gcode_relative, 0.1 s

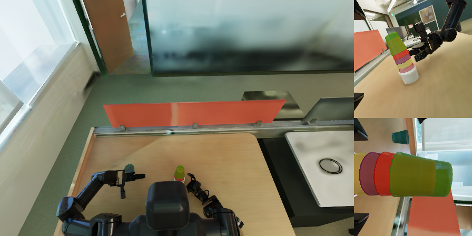R 417 -86 96, 71 70 -7, 70 -71 1, 107. L 394 172 207, 17 -92 -35, 31 38 -87, 107. Camera -94 -27 1415, 64 -3 -77, -4 -100 1

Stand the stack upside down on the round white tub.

T1 G91 G1 X-8.3 Y-7.2 Z9.0
T2 G91 G1 X0.0 Y0.0 Z0.0 A0.0 B0.0 C0.0 S106.9
